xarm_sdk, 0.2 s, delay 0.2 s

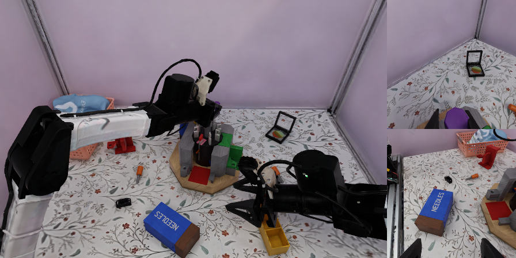R 171 -74 186, 31 86 -39, 94 -34 -1, 61. L 466 -41 222, 67 -66 -33, -70 -71 0, 29. Camera -171 12 679, 76 2 -65, 2 -100 0
right.set_servo_cartesian([170.6, -74.2, 185.5, -178.2, -66.7, 68.3])
right.set_gripper_position(551)
left.set_servo_cartesian([466.5, -40.7, 222.3, 179.3, -70.5, -43.9])
left.set_gripper_position(258)

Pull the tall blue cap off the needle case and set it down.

right.set_servo_cartesian([170.5, -74.2, 185.4, -178.0, -66.7, 68.0])
right.set_gripper_position(554)
left.set_servo_cartesian([431.4, -10.5, 209.2, 168.1, -62.3, -32.2])
left.set_gripper_position(561)
